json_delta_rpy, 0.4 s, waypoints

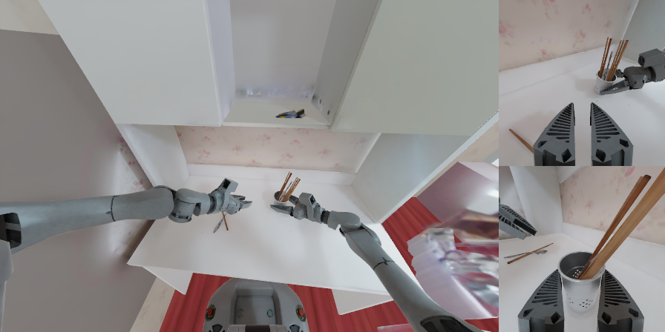R 546 -132 56, 63 68 -37, 73 -68 0, 100. L 487 43 132, 54 -52 -66, -66 -75 6, 39. Base. Camera 54 23 699, 78 1 -62, 0 -100 -1

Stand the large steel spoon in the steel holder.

{"right": {"grip": 0.80}, "left": {"position": {"x": 11.0, "y": 61.4, "z": -22.8}, "rotation": {"roll": 11.3, "pitch": 10.6, "yaw": 8.6}, "grip": 0.42}}
